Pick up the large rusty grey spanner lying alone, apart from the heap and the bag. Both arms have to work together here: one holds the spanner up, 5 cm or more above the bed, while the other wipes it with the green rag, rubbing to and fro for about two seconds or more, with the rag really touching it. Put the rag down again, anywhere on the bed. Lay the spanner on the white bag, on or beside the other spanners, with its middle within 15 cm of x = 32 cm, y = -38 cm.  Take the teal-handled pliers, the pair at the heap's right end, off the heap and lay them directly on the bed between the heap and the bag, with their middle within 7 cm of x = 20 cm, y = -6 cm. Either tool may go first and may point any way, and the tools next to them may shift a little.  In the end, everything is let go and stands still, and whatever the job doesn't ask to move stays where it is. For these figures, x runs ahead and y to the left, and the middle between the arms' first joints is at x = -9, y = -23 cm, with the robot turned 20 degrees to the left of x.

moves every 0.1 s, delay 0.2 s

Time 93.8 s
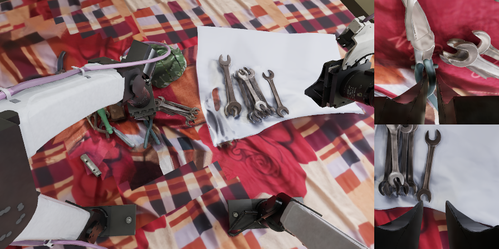C574 R581604307481572567595496532029 L472639300500598518598496521011

L501499498499500501493
L501495499499500501493
L501492499499500501495
L501480500
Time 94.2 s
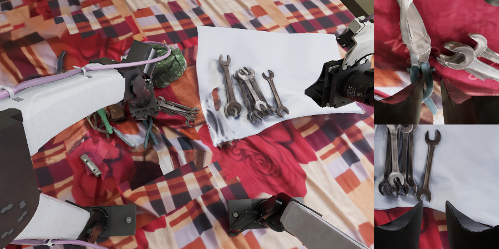C574 R581604307481572567595496532029 L473640301502598519598495520022

L502468503
L501455508506500501500
L501446513511500501500
L497437516516500502523
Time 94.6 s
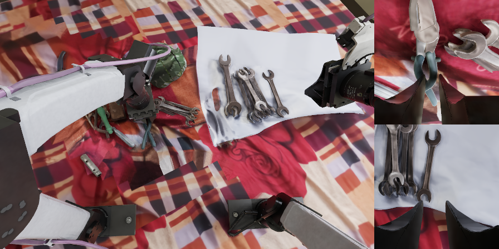C574 R581604307481572567595496532029 L471638297499599511598499521018

L493434517518499504523
L489434514519499506513
L487434513519500507500
L491450511515500505500
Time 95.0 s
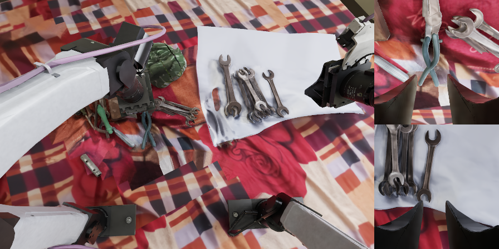C574 R581604307481572567595496532029 L469623299496598520598499521040

L496466510511500504500
L499480506507501503500
L500484504505501502500
L502484504505501501500
